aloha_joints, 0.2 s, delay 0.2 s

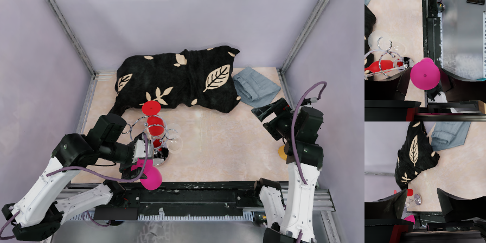R joints -16 42 54 -42 -24 41, 245 -284 286, 87 17 -46, -26 -63 -73, 88. L joints -44 49 74 -77 34 34, 66 137 287, -2 -74 -67, -100 1 2, 78. Camera -155 -8 959, 50 3 -87, 0 -100 -3
[-0.769, 0.858, 1.284, -1.339, 0.590, 0.596, 0.87, -0.287, 0.737, 0.951, -0.739, -0.423, 0.713, 0.99]

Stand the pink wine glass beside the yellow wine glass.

[-0.958, 0.864, 1.169, -0.732, 0.579, -0.037, 0.70, -0.127, 0.721, 0.952, -0.574, -0.493, 0.999, 1.00]
